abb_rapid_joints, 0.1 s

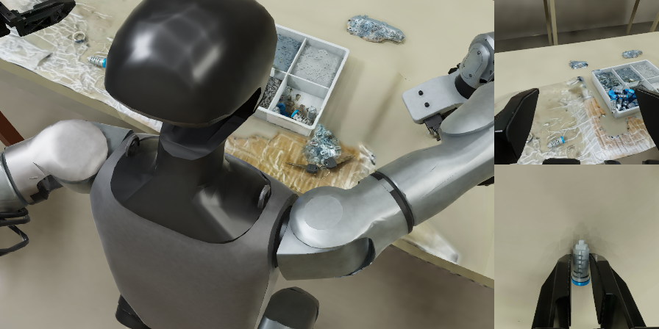R joints -105 -57 121 55 32 -52 72, 319 -236 1, -8 6 -100, 78 62 -2, 13. L joints 66 51 116 -23 -98 50 -48, 152 286 230, 90 -33 -27, -34 -94 3, 82. Camera -162 -136 680, 40 19 -90, 42 -91 -1
T_ROB_R: MoveAbsJ [-104.6,-57.1,121.1,55.3,31.9,-51.7,71.7], vmax, fine, tool0;
T_ROB_R: g_MoveTo 13.4;
T_ROB_L: MoveAbsJ [65.6,51.3,115.7,-22.8,-98.4,50.1,-47.7], vmax, fine, tool0;
T_ROB_L: g_MoveTo 81.8;

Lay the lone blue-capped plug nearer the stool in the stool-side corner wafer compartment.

T_ROB_R: MoveAbsJ [-104.5,-56.9,120.9,55.7,32.1,-51.8,71.9], vmax, fine, tool0;
T_ROB_R: g_MoveTo 0.0;
